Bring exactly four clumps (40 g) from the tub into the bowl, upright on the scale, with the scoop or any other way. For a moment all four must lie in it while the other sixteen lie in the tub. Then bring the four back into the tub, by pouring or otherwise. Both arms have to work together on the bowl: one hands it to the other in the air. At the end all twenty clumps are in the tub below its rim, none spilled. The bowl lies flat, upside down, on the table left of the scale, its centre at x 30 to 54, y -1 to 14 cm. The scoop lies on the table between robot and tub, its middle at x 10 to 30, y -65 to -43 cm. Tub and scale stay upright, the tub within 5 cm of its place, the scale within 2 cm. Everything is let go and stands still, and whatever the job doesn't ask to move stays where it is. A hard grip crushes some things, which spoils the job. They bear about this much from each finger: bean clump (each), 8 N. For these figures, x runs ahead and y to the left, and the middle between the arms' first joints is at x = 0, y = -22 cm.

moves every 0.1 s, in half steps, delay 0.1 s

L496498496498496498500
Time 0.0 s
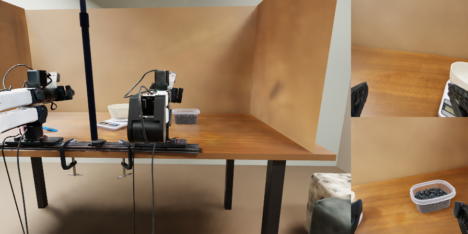C511 R491521507513500599598516487096 L361524515504505600599490497096

L489496493496492498500
L475504490488484495500
L469504488483478493500
L459500485481472491500
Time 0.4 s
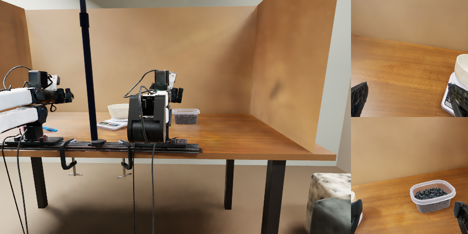C511 R491521507513500599598516487096 L359529514500515599599489502096

L453500484479466490500
L446500482477462488500
L442500482477458488500
L442500482477458488500
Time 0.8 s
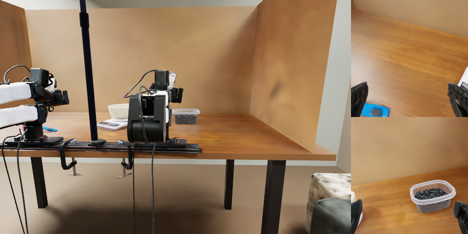C511 R491521507513500599598516487096 L353535511486534593597486519096

L442502482477458490500
L440504481477458490500
L438504481475458490500
L440504483475458490500
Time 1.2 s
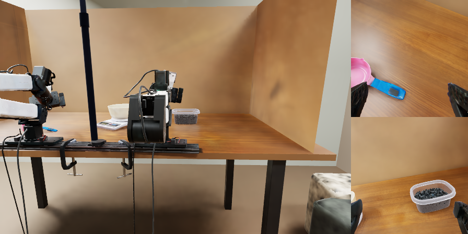C511 R491521507513500599598516487096 L346541507472552581591487540096

L445504486475460490500
L445506486477460490500
L447506486477460492500
L459496493488470495500
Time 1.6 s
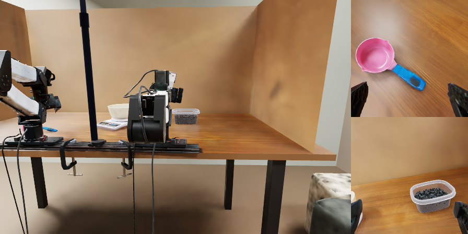C511 R491521507513500599598516487096 L338547503462569561580491559096

L464492497490474497500
L464490497492476499500
L464490497490478499500
L470488498494482500500
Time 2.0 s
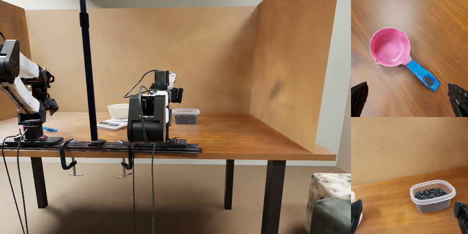C511 R491521507513500599598516487096 L334551501459577548572495569096

L472484502496484502500
L474484504498484502500
L472486502496484502500
L474486502496486502500
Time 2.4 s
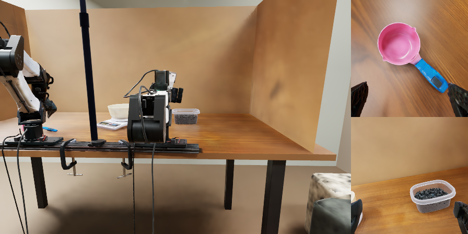C511 R491521507513500599598516487096 L332553499458581540568499574096

L476484504498486502500
L478484504500488502500
L480482506502490504500
L483480507504492506500
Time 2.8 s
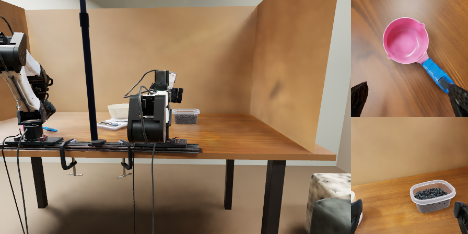C511 R491521507513500599598516487096 L331554498458584534565501576096

L483478509504494506500
L485478509504494506500
L485476509504494506500
L485476509506494506500
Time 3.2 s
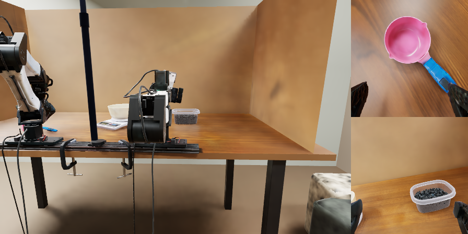C511 R491521507513500599598516487096 L330555498458584533564502577096

L485476509506494506500
L485476509506496506500
L485476509506496506500
L485476509506496506500
L487476511506496506500
L487476511506496506500
L487476511506496506500
L487476511506496506500
L487476511506496506500
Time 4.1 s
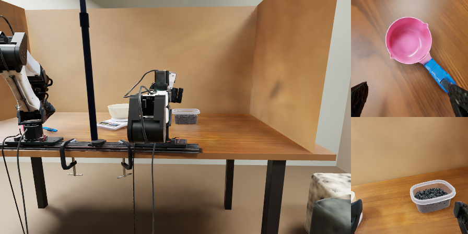C511 R491521507513500599598516487096 L330554498457584533563501577096

L489480509504496506500
L489482507504496504500
L489482507504498504500
L490484507
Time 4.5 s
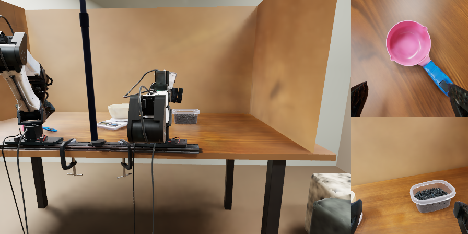C511 R491521507513500599598516487096 L330554498457584534563501578096

L492484507
L492484507
L493484509
L492484507
L492484507
L492484507
L485490515504496504500
L480494522504494504500
L463512535504488504500
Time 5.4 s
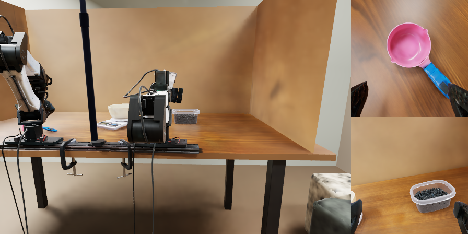C511 R491521507513500599598516487096 L329553499456583534562501578096

L453526540502484504500
L464522525500488502500
L471528514498492500500
L471526516500494500500
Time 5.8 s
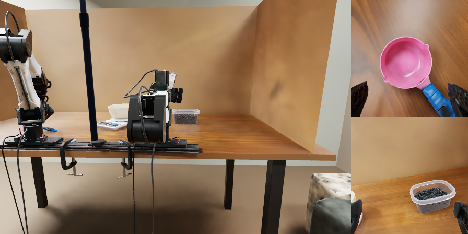C511 R491521507513500599598516487096 L323558505454582533558500582096

L477536512498494498500
L488528505
L490524505
L490524505
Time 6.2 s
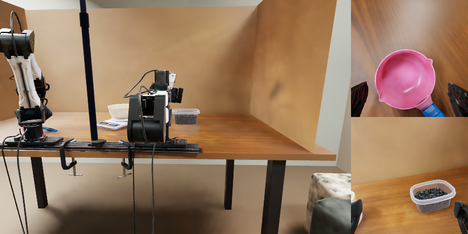C511 R491521507513500599598516487096 L319561508452582532554500584096

L490526503
L494524502
L494522502496504500500
L498518500
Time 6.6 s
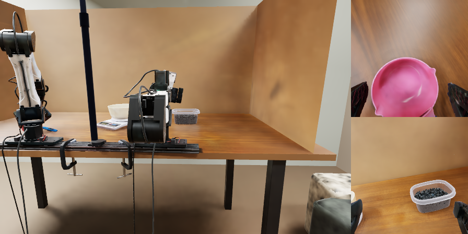C511 R491521507513500599598516487096 L317563509451582531553499585096

L498520496
L496524494494504498500
L497524492494504498500
L503522492494504498500
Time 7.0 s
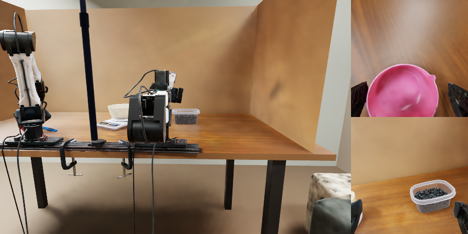C511 R491521507513500599598516487096 L316565510451581531553500585096

L505516492496504498500
L505516490494504496500
L507516489494504496500
L507516491496504496500
L507516491496504496500
L507516491496504496500
L507516491496504496500
L505516490494504498500
L505516490494502498500
L505516490494502498500
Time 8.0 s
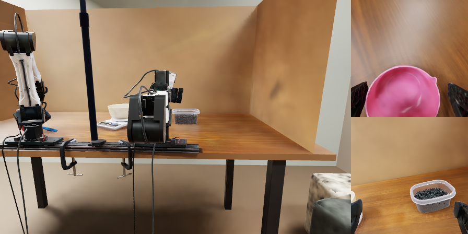C511 R491521507513500599598516487096 L316565510451581532554500584096

L505514490
L505514492
L505514492
L505514492
L505512492
L505512492
L505510492
L505510492
L505512492
L505510492
L505510492
L505510492
L505510492
L505510492
L505510492496502498460
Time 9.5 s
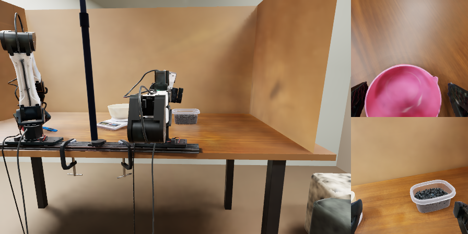C511 R491521507513500599598516487096 L316566510451582531554500584096

L504508494498502498460
L502506498498502500460
L502506498498502500460
L502506496498502498460
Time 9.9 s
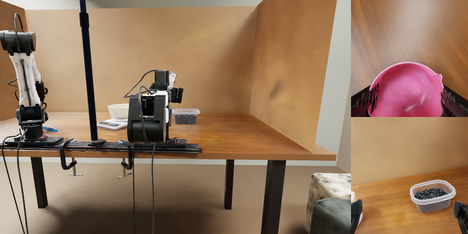C511 R491521507513500599598516487096 L316566510451582530554501584070

L502506496498502498460
L502504496
L502506496
L502504498
L502504496
L502504496
L502506498
L502506496
L502506496
L502506496
L502504496
L502506496
L502504498
L502506496
L502504496
L502506496
L502504498
L502506496
L502504496
L502506496
L502504498
L502504496
L502504496
L502504496
L502506498
L502504498
R502498504498500500460 L504492502502502500490
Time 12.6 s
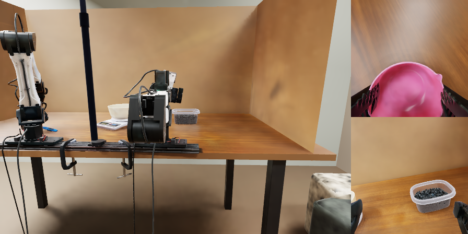C511 R491521507513500599598516487096 L316566510451582530555501584070

R502494506496498500460 L505480508504504502490
R509496515490498499460 L515452513506512502490
R510488521488496499476 L522424520508518503490
R508478519490494499488 L517412533514518505490
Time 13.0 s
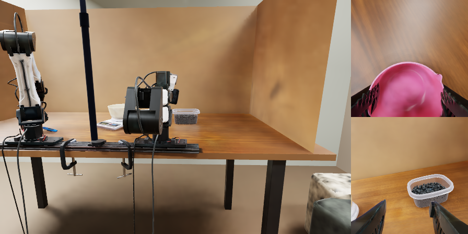C511 R492525508514508599598516485039 L318565507453584528556503583070

R506468524492492497500 L526400546517524507490
R508464529492490495500 L537402539514530505490
R509468535485490493500 L547398536514534505490
R511472541481488493500 L555400538516538505490
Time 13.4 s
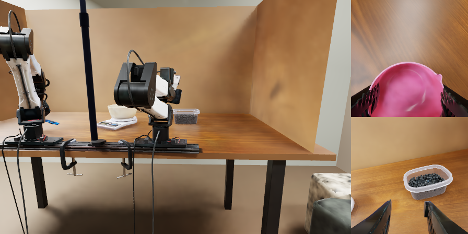C511 R495528512513522597597516484033 L323555507457584534565503576070

R514472545479486492500 L565408535516542503490
R513476539481488493500 L561422531514536503490
R515478543479486492500 L566432529514538503490
R518476549477486492500 L576438524512540501490
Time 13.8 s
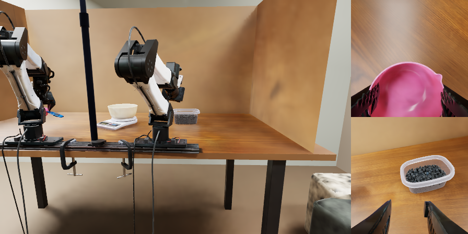C511 R498530518508538592598514485033 L332545509464583543579502562070

R518472545483488491500 L566446521512534501490
R520472547483488489500 L568450521514534499490
R524474550479488490500 L578456518512538499490
R524470548485490489500 L569460515512534499490
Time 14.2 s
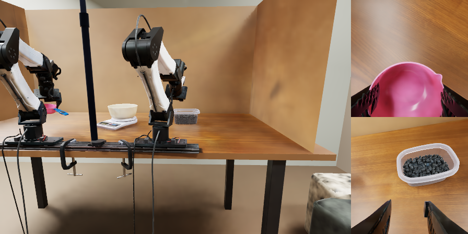C511 R500533523504556583598512487033 L343542510473583549589502545070

R526472548483490489500 L571462514512534499490
R530478550477490490500 L579464514510536499490
R530476548483492489500 L569466513510532499490
R530478552485490487500 L571466512510530497490
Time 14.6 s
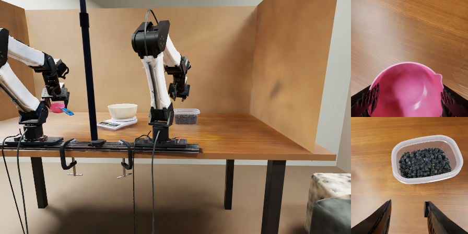C511 R503534529500570572599510490033 L355541510483583554596502526070

R528482552479490490500 L577464512510532497490
R528482550483490489500 L571466512510528497490
R528482552483490489500 L573468514510526497490
R528482550479490488500 L581470514508528497490
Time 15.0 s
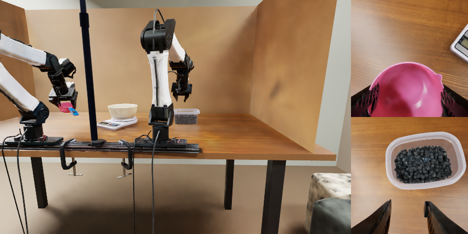C511 R506536535497580560599508493033 L367541509494583556600503507070

R530484554481490487500 L579468516510526497490
R532486552481490487500 L581464516512524495490
R528488552481490489500 L585464513511524493490
R528490554481490489500 L587464513511524493490
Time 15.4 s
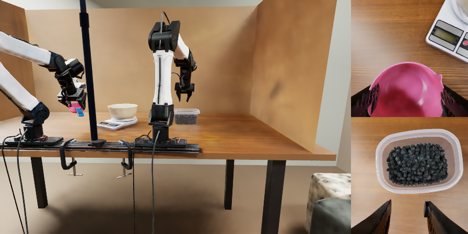C511 R510537540496589545600507495033 L379541509504584555599503488070

R524490550483490489500 L589464513510524493490
R522490546485488491500 L593466511510524493490
R520490547485488491500 L597466510509526491490
R515490537493490490500 L569468511507516491490
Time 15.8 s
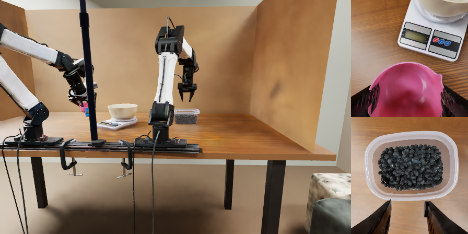C511 R514538545496595532600505497033 L393541509513583554596503471070

R511490533495492492500 L569468509507516491490
R508488525495492492500 L585466505507520489490
R512490531495492492500 L603468504507526489490
R508492525498492494500 L579468504505518492490
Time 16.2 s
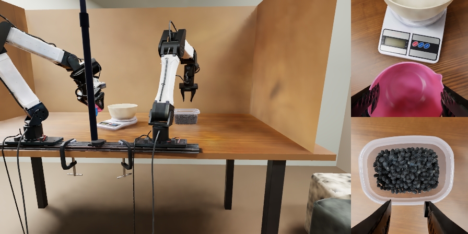C511 R516538548496597525600504499033 L403541509520583552592503461070

R506492522500494494500 L578470502505520492490
R504488520500494496500 L590468501505522490490
R504486520500494496500 L606470500505526490490
R502488520502494496500 L582472500503520492490
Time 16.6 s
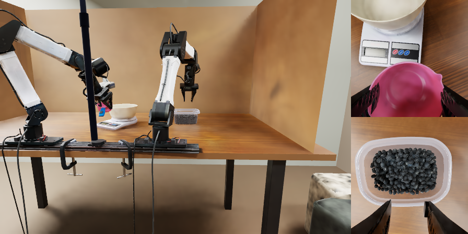C511 R517538549496597522600504499033 L414540508525583550587503451070

R501490516504494496500 L582472498503520492490
R499490514504494496500 L594470497503522492490
R499490514504494496500 L610470495503528490490
R499490514504494496500 L586472495503522490490
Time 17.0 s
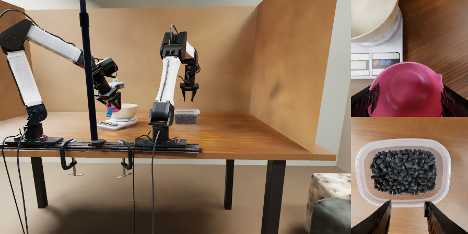C511 R517538550496597522600504499033 L426540508530583547582503443070

R499490514504494496500 L584472493503522492490
R499490514504494496500 L594470493503524492490
R501492512502496496500 L612470491503526490490
R501496508 L586474493503520490490
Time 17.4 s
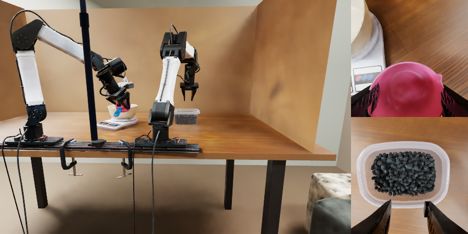C511 R517537551497597523600503501033 L437540508535583543575503434070

L586474491503522492490
L594474493503524492490
L612476489503528492490
L585480489501522492490
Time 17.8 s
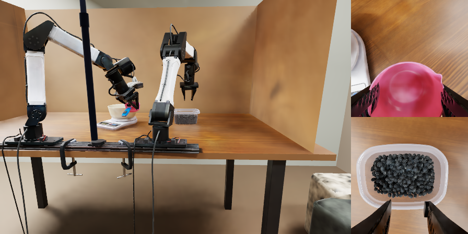C511 R517537551498597523600502502033 L449540508539583540569503427070

L585484489501520492490
L594486491501522490490
L610490489501524490490
L585490487501520492490
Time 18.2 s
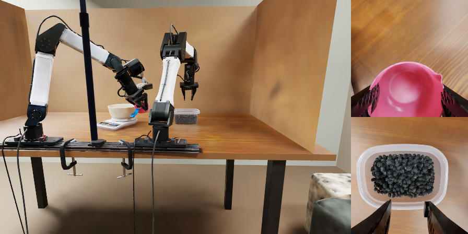C511 R517537551498597523600502502033 L460542507543583536562502421070

L583494487501518492490
L592496491501518492490
L606506492501520492490
L581504488501516492490
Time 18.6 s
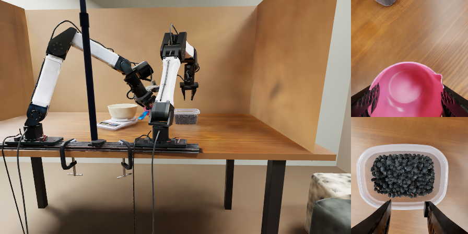C511 R517537551498597523600502502033 L471545508545583533556502417070

L577508488501516492490
L586508491501514490490
L600516494501516490490
L575512488499514492490
